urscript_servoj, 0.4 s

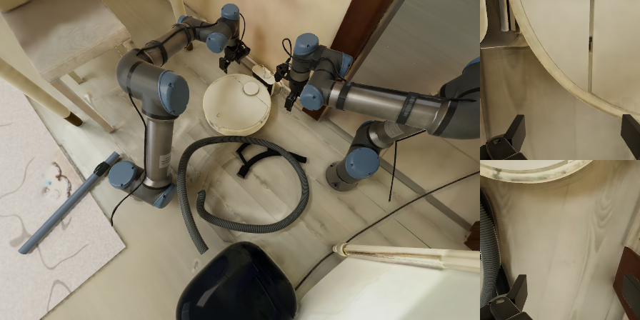R joints -34 -79 -119 -78 92 1, 305 -245 187, -8 -6 -100, 82 -58 -3, 88. L joints -118 -128 -69 -73 91 111, 595 28 109, -1 2 -100, -65 76 2, 88. Camera -264 13 1038, 34 0 -94, -5 -100 -1
servoj([-0.5859, -1.3740, -2.0754, -1.3544, 1.6060, 0.0097]) # right
rq_move(0) # right
servoj([-2.0529, -2.2424, -1.2030, -1.2780, 1.5873, 1.9365]) # left
rq_move(0) # left

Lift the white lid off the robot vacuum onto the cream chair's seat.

servoj([-0.5742, -1.5873, -2.0872, -1.0357, 1.5870, 0.2313]) # right
